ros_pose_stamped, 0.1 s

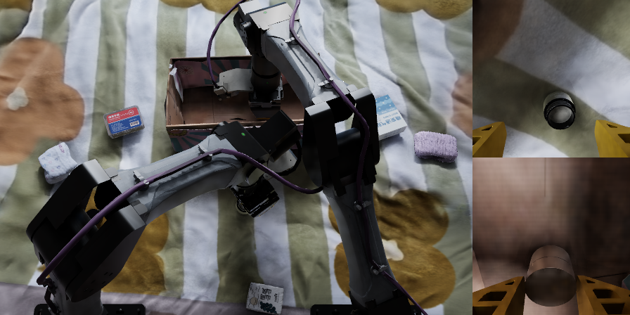R 442 -73 64, -7 -2 -100, 100 2 -7, 32. L 249 -42 76, 10 -11 -99, -82 -57 -1, 61. Camera -8 -4 865, 38 -1 -93, 0 -100 1
right_pose: {position: {x: 0.4416, y: -0.0731, z: 0.0639}, orientation: {x: -0.701, y: -0.713, z: 0.033, w: 0.016}}
right_gripper: {position: 0.0325}
left_pose: {position: {x: 0.2489, y: -0.0417, z: 0.0756}, orientation: {x: 0.885, y: -0.460, z: 0.068, w: 0.028}}
left_gripper: {position: 0.0614}

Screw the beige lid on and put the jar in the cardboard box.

right_pose: {position: {x: 0.4455, y: -0.0724, z: 0.0560}, orientation: {x: -0.701, y: -0.713, z: 0.021, w: 0.010}}
right_gripper: {position: 0.0224}
left_pose: {position: {x: 0.2489, y: -0.0417, z: 0.0756}, orientation: {x: 0.884, y: -0.461, z: 0.069, w: 0.028}}
left_gripper: {position: 0.0623}
